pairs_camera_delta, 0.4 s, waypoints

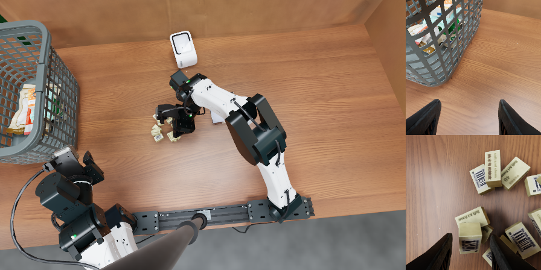R -97 -12 821, -44 57 69, -12 -80 59, 34. L -352 71 647, -39 -57 72, 89 -44 13, 52. Camera 824, -1 -32 -95

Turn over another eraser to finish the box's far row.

R: position x=+0 y=+0 z=-1 rotation rx=+0.0 ry=+0.1 rz=+0.2 grip=-22 | L: position x=+0 y=+0 z=+0 rotation rx=+0.7 ry=+0.5 rz=+0.0 grip=+1
